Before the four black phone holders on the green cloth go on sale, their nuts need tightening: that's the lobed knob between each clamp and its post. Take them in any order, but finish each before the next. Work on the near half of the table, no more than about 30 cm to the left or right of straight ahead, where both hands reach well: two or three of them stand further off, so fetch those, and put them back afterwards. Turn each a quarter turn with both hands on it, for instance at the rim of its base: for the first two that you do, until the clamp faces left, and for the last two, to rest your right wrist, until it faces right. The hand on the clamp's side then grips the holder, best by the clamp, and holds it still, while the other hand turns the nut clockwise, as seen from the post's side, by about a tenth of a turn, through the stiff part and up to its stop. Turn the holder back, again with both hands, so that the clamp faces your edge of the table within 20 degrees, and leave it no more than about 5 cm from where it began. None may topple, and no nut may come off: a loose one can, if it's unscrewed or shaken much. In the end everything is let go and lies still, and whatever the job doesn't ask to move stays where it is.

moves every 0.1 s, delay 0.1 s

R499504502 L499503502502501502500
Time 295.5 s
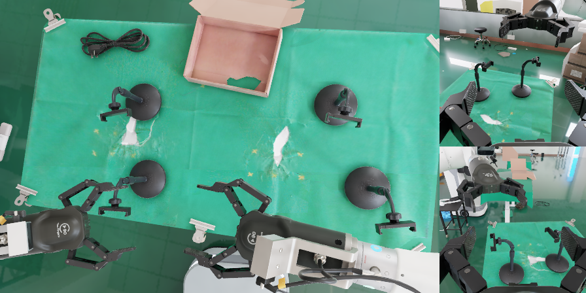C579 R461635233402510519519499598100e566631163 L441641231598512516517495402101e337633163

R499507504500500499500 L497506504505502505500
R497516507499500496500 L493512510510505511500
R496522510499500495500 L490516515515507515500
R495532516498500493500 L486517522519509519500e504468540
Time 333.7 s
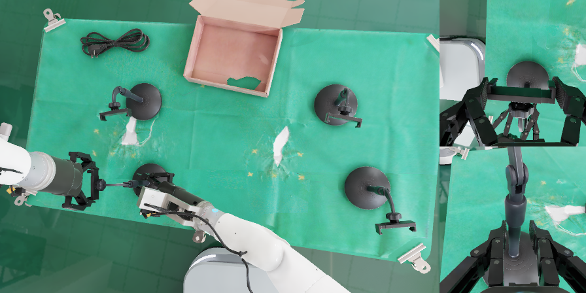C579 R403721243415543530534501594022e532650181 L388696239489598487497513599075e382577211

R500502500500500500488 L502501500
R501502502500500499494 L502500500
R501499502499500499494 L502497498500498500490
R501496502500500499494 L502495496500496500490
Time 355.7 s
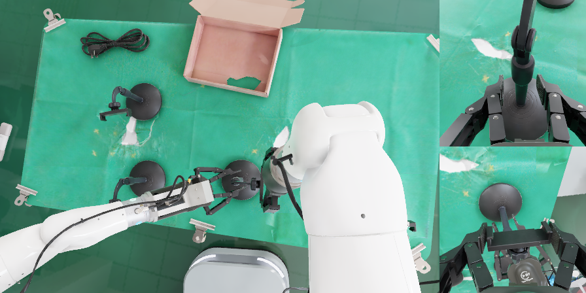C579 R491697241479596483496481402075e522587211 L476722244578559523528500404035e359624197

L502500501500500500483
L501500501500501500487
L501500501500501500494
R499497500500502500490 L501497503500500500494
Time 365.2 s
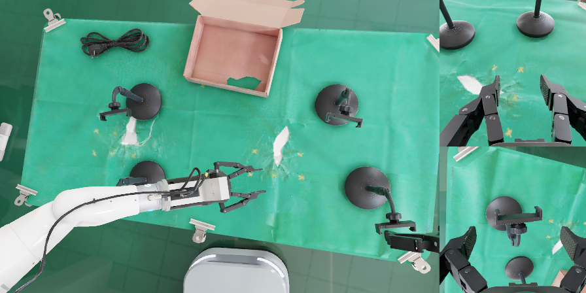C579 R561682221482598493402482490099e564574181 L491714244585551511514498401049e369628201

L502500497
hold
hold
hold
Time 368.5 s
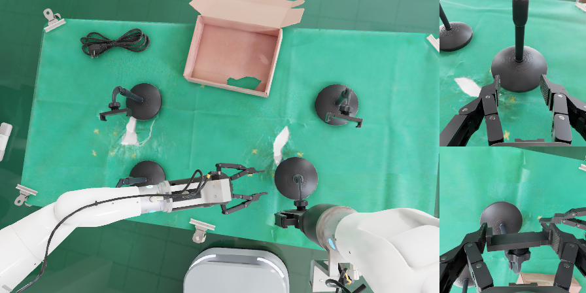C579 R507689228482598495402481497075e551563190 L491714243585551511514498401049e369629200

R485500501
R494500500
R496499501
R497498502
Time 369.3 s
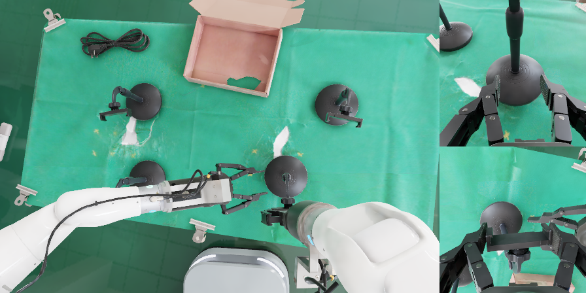C579 R504689228482598495402482496075e548563192 L491714243585551511514498401049e369629200

hold
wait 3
L504497502
L507494503
L519489505500500499500
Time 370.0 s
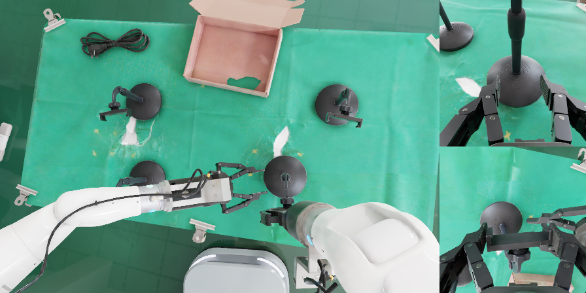C579 R503689228482598495402482496075e548563192 L492713245585551511514498401049e371629201

L529487506
L532496506500500499489
L531506505501500499489
L523509500500501499478
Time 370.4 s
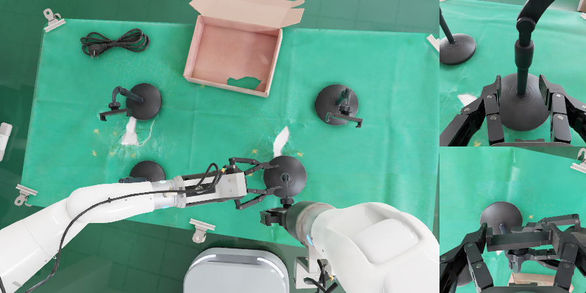C579 R503689228482598495402482496075e548563192 L501711248586550512515499401043e376628203

L517505496499501499483
L509501498499500500478
L505500499500500500486
L502500499500501500489
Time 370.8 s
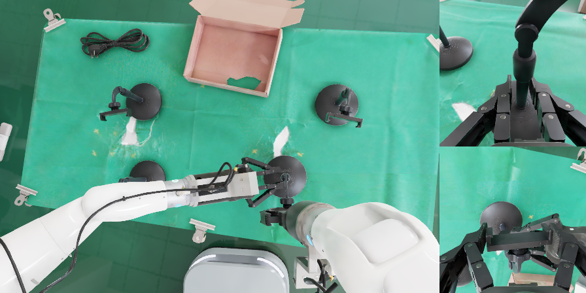C579 R503689229482598495402482496075e548563192 L506713247586550512515498401016e382631204

L502500499500500500494
R502501499500498500490 L502501499500500500494
R503503498500496500490 L501502498500500500494
R505505498500490500490 L500505497500500500505
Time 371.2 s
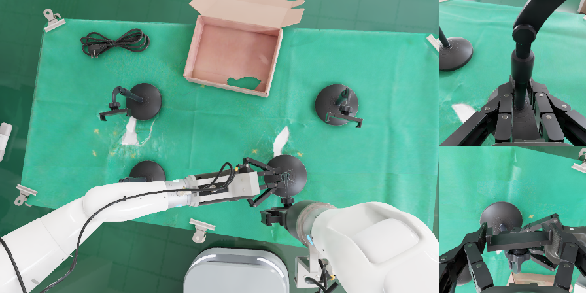C579 R504690228482598495402482493075e548564193 L506714247586550512515498401016e382631203

R508506497499486500490 L500506497500499499500
R510507498499481500490 L499507495
R512508497500476500490 L498508494500498499500
R513508499500475500490 L498508493500497499500
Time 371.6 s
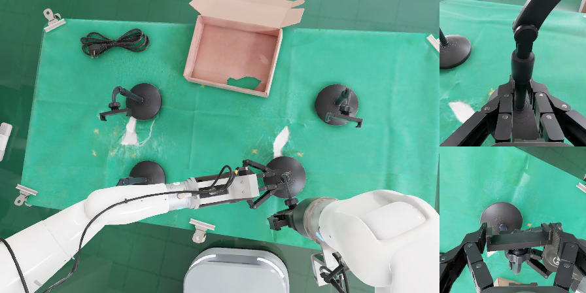C579 R508692228485598490408482464075e547568195 L506716246586549514516499401016e381634202

R513508500499474500490 L497508493
R512509502499474500490 L497509494499498500500
R511509503499474500490 L497509494500498499500
R510506504499473499490 L497506493500498499500e492512489
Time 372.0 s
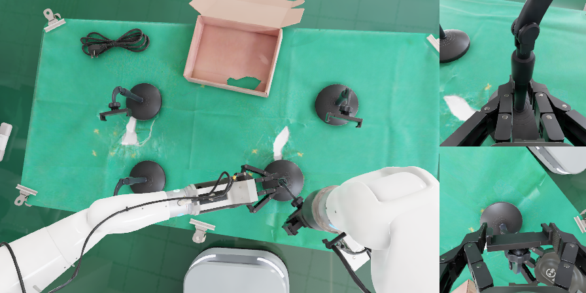C579 R514695229489598485430482431075e544573200 L505719244586548516519499402016e378637199

R508503505499473499490 L497503492499497499500
R507502507500473499490 L497501493
R506502508500473500490 L496501494500498500500
R504501508499475500490 L497500495500498499500
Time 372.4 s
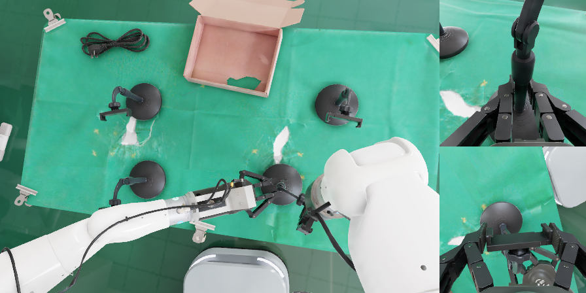C579 R517695231496598482458482411075e538576204 L504720242586547519522498402016e376640196

R503501507499477499490 L497501494500498499500
R501501506499481499490 L497501495
R500501505500485499490 L498501496500498500500
R500501503500490499490 L498501498
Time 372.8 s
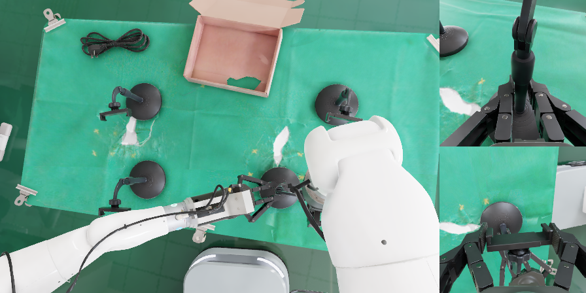C579 R518696235502598482490482402075e530579208 L503720240586546521525498403016e373642193

R501501501499493500490 L499501498
R501503500499497500490 L499502499500500500524
R500504498 L499504499500500500524
R501504499 L500498499500501499531
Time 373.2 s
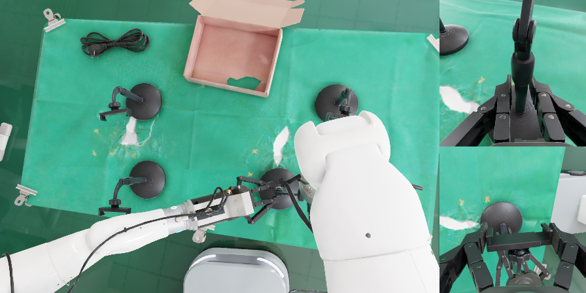C579 R518696235503598481496481402075e528580209 L503720239586546522525498403034e373642193

R502504499 L501490499500503499519
R502504499 L504475500501507498511
R502503499 L504464502502509497500
R503502499e500496499 L506454503502511496500
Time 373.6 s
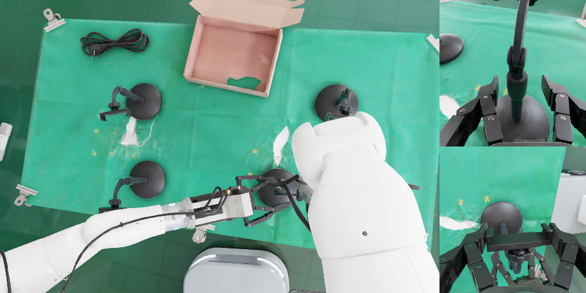C579 R518697235503598481496481402075e528580209 L505712238589543514516499401053e373638196

R503502499e500496499 L506450501502513495500
R502501500 L507454502503512495500
R502501500 L509460500502510496500
R502501500 L507473499501507498500
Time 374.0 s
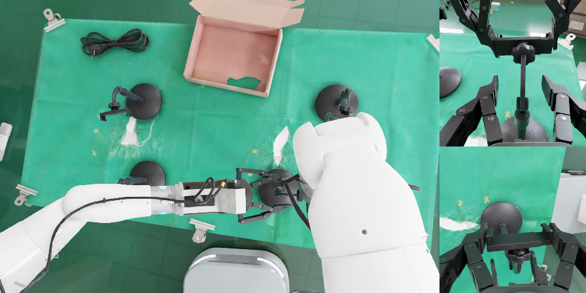C579 R518698235503598481496481402075e527580209 L506697238592539502502501400053e375631202

R502501500 L506481500501504498500
R502501500 L503491499e502501500
L502496499
hold
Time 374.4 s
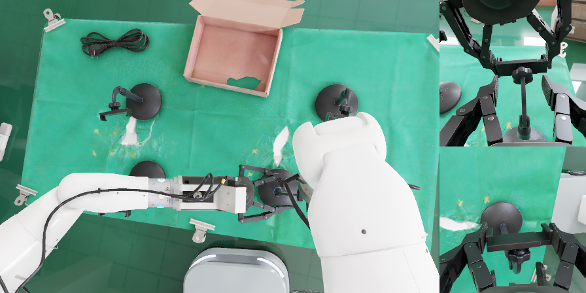C579 R518698235503598481496481402075e527580209 L508690239593537498497502400053e378628204

hold
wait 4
L503501499500500500491
L506503499500500500490
L510506499500500500493
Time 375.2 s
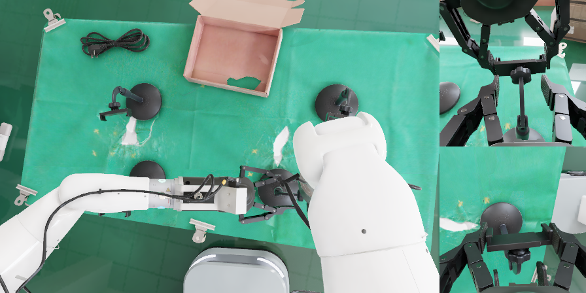C579 R518698235503598481496481402075e527580209 L509691238593536497497501400048e378629204

L513508500
L511506500501500500491
L508503500501500500491
L503502501500500500480
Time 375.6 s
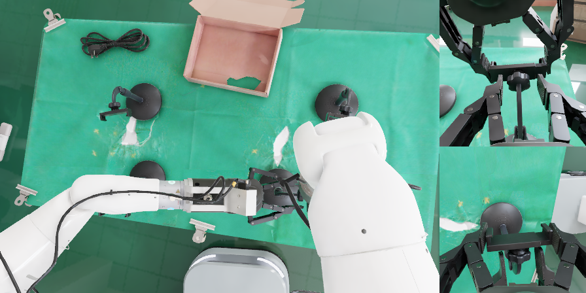C579 R518698235503598481496481402075e527580209 L513693237593536497497502400037e382631204

L501501500500500500484
L501500500500500500480
R497500500 L501500500500500500485
R497500500 L501500500503500500485
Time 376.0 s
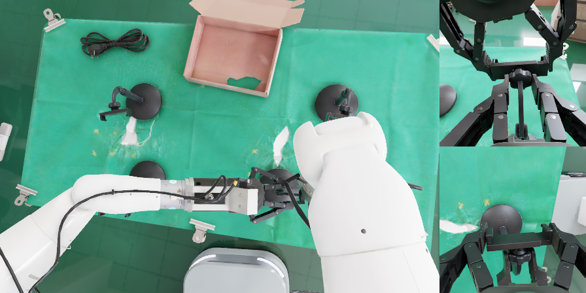C579 R519698235504598481496481402075e527580209 L513693238593537497497501400027e382631204

R497500500 L501500500506500500486
R497500500 L500500500513500500490
R496500500 L500500501518500500490
R496500500 L499500501521500499490
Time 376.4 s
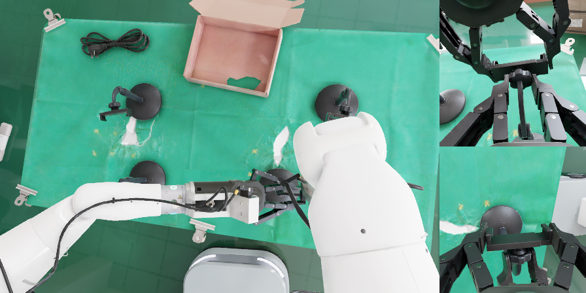C579 R520698235505598481496481402075e527580209 L514693238593537503496519402027e378633201

R495500500 L499500501523499499490
R495500500 L499500501523499499490
R495500500 L499500501523499499490
R495500500 L499500500523499499490
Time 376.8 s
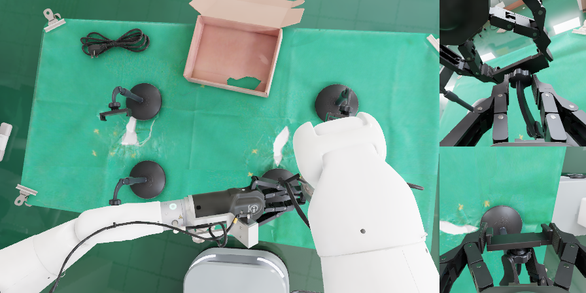C579 R520698235505598481496481402075e527580209 L514693238593532515496552415027e372641193

R495500500 L499500500523499499490
R496500500 L500500500519499499490
R496500500 L500500499515499499490
R496500500 L501500499510500499490
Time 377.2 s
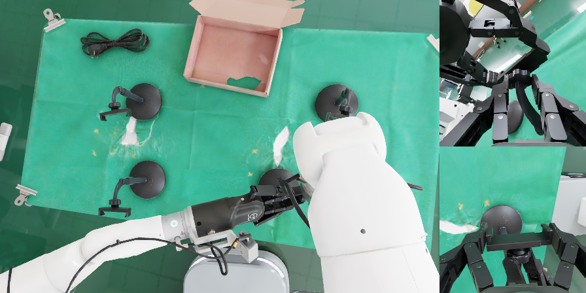C579 R519698235504598481496481402075e527580209 L513692239594526524497573432028e372650184

R496500500 L501500499506500499490
R496500500 L501500500504500500514
R496500500 L501500500503500500513
R496500500 L500500500502500500518
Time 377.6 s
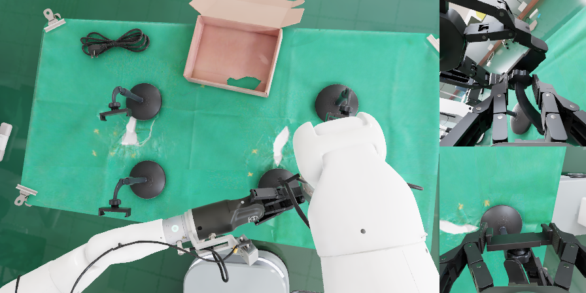C579 R519698235504598481496481402075e527580209 L514692239594522526498580440036e373654179

R496500500 L499501500500500500511
R496500500 L493500499500500500512
R497500500 L488499498500499500508
R497500500 L483506500493497501505
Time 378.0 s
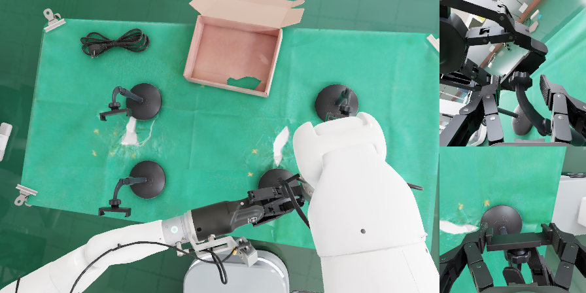C579 R519698235504598481496481402075e527580209 L512691238594522526498580440052e371654178

R496500500 L480515502485495501500
R496500500 L482525507479493501500
R497500500 L487531509473491500500
R497500500 L491534507472490500500
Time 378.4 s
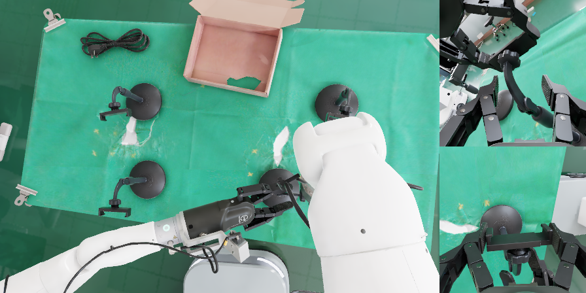C579 R519698235504598481496481402075e527580209 L506700238592530526505556417053e368650181

R496500500 L493534506472490500500
R496500500 L496533503473491500500
R497500500 L496531504474491500500
R497500500 L498525503478493501493
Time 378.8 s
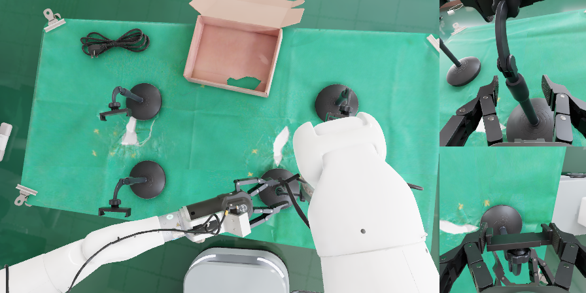C579 R519698235504598481496481402075e527580209 L503715239588541524519517403053e370646187

R496500500 L499520502482494501493
R496500500 L500510502489496500475
R497500500 L500507501494498500478
R497500500 L500504500497499500473
